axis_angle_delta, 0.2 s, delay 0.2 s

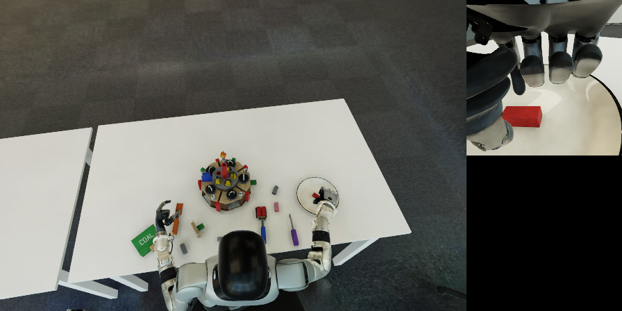R 352 -348 45, 27 17 -95, -79 60 -11, 36, tips -13 -72 137, -14 -121 135, 2 -82 86, 16 -84 82, 28 -86 76. L 297 258 116, 71 -69 15, 70 71 -5, 48, tips 13 67 138, 11 129 135, 17 82 84, 30 83 78, 44 87 71. Camera -136 10 1121, 56 0 -83, -2 -100 -2

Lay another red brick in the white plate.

right position: -1.0 6.4 1.6; rotation: -0.14 0.27 0.95 10.8; gripper: 4.6; thumb: -0.1 0.2 0.1; index: -0.1 -0.3 0.0; middle: 0.0 0.0 0.0; ring: 0.0 0.0 0.0
left position: 0.0 0.0 0.0; gripper: 4.8; index: 0.0 0.1 0.0; ring: 0.0 0.0 0.0
